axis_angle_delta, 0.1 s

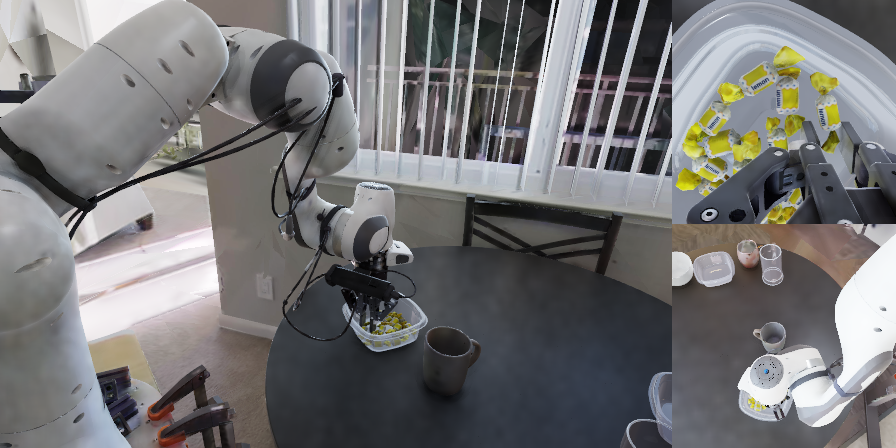R 606 171 15, 0 0 -100, -42 91 0, 22. Camera 55 -484 660, 52 75 -42, 83 -56 2

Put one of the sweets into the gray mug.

position: -0.1 -0.1 0.2; rotation: 0.21 0.43 -0.88 0.4; gripper: 2.1
